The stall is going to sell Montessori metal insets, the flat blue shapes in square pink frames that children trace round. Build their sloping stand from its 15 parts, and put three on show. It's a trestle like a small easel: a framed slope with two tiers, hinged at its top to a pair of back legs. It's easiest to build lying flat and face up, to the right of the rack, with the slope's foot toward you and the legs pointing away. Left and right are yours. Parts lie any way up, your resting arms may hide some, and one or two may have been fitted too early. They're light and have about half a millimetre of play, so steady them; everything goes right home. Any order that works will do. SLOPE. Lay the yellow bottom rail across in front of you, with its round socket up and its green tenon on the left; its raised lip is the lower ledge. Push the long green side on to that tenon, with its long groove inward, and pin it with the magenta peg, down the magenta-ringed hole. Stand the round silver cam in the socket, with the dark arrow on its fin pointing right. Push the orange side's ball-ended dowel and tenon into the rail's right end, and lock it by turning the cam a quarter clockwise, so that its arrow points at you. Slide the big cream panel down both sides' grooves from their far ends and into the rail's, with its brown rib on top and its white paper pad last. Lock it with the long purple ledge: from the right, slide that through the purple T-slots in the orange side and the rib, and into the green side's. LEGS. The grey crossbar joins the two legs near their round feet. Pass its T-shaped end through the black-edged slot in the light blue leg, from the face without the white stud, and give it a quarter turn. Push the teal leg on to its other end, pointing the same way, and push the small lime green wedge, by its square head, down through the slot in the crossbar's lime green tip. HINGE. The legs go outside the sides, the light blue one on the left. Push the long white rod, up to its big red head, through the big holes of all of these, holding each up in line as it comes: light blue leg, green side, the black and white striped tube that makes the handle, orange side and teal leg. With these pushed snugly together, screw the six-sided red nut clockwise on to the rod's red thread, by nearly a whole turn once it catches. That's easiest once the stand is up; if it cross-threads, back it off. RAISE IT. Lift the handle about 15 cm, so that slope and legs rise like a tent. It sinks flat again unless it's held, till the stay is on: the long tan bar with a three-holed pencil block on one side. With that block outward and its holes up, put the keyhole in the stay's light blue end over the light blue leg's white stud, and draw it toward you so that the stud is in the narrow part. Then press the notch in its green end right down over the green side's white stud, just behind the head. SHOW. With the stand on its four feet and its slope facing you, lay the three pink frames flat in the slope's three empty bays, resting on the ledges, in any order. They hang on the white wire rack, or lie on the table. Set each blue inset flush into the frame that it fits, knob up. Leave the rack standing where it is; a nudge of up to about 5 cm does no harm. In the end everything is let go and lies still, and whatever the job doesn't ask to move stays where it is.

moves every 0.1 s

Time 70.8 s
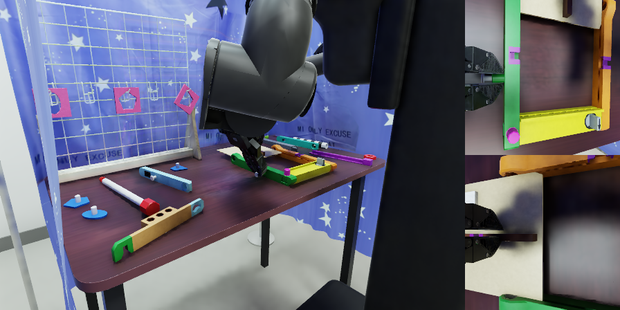C516 R518561492484596523419501441010e605474510 L519564439540586530560500420015e508500337

R533503457
R537506445496498498491e515508496 L498500501
R539508435495496498490e512509494 L495500502
R534506440496495499487 L496499504
R530503459498499499491 L497499502
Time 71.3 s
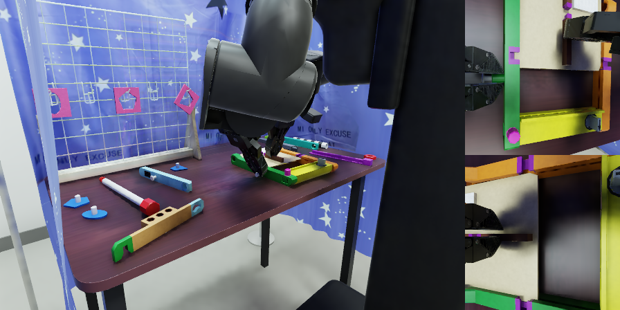C516 R533561471484596522420500440010e612478507 L519565439540587530560500420015e508500336

R522503472498500499491
R517503478498499499491
R510502488
R507503493e498499501
R504503496
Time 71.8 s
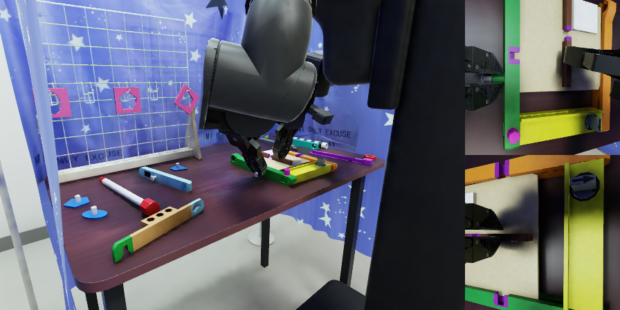C516 R537561465483596521420499440010e614480506 L519564439540587530561500420015e508500337

R504502497
R504502497
R504503496
R504502497
R504502497
R503502497
R503502497
R503502498
R503502498
R503502497
R503502497
R503502498
R503502498
R503502497
R503502497499500499523
R503502498500500499523
R502501499500500499519
